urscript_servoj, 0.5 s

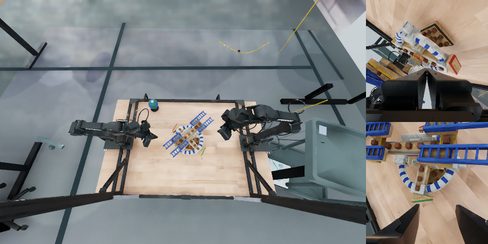R joints 1 67 82 -72 3 41, 5 -188 301, 3 55 -84, 76 -56 -34, 36. L joints 0 35 26 -26 0 -40, -5 206 170, -1 -82 -57, 77 36 -53, 0. Camera -290 22 1046, 41 1 -91, 2 -100 0
servoj([0.0186, 1.1751, 1.4323, -1.2516, 0.0448, 0.7137]) # right
rq_move(139) # right
servoj([0.0079, 0.6050, 0.4461, -0.4493, 0.0031, -0.7022]) # left
rq_move(255) # left

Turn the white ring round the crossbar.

servoj([0.0077, 1.1063, 1.3523, -1.2246, 0.0163, 0.7016]) # right
rq_move(137) # right
